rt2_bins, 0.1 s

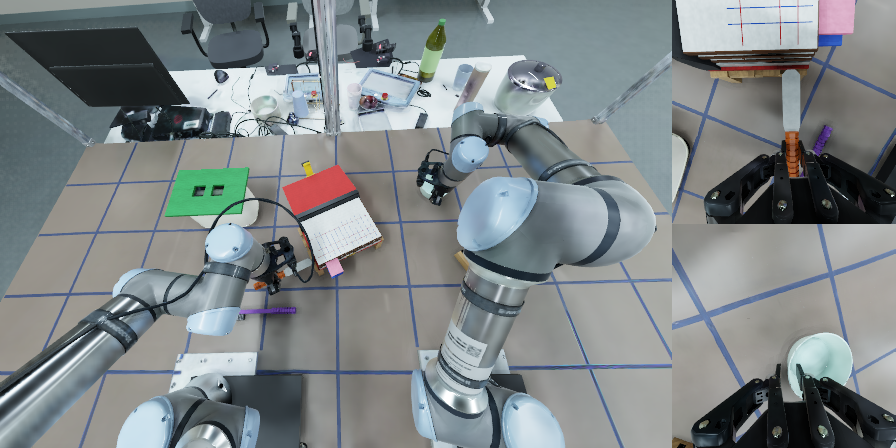R 638 -375 48, 20 -7 -98, 92 -33 21, 27. L 332 181 109, 0 0 -100, -91 -41 0, 21. Camera 181 -34 810, 42 3 -91, -2 -100 -5

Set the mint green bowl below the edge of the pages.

0 128 128 127 128 128 128 174 128 128 128 128 128 128 255
